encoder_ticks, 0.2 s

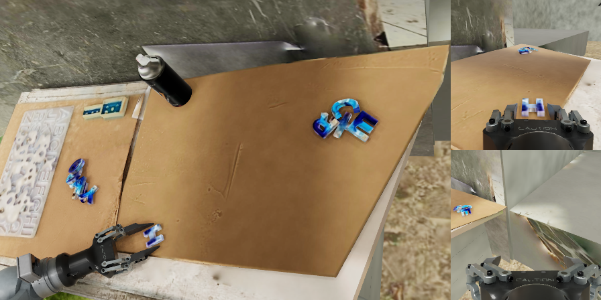R joints -108 44 86 87 30 -7 -71, 296 -557 223, 70 41 -58, 51 -86 1, 101. L joints 86 -49 -35 -64 -34 -37 70, 261 330 10, 52 -80 -31, -84 -54 -1, 51. Camera 175 -202 704, 33 47 -82, 18 -88 -44
823,2548,3025,3035,2395,1963,1241,101,3024,1492,1645,1318,1664,1622,2847,51

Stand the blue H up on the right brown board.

823,2548,3025,3035,2395,1963,1241,101,3023,1492,1645,1320,1664,1627,2850,25
